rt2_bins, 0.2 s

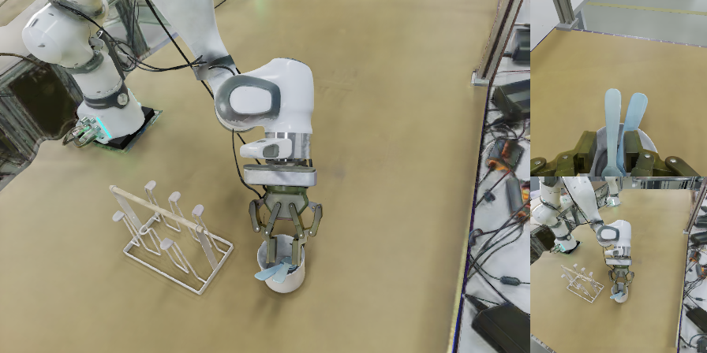R 676 -293 106, 18 -68 -71, -97 -25 0, 29. Camera 860 -600 750, -35 56 -75, 91 41 -12

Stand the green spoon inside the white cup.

0 128 128 128 128 128 128 136
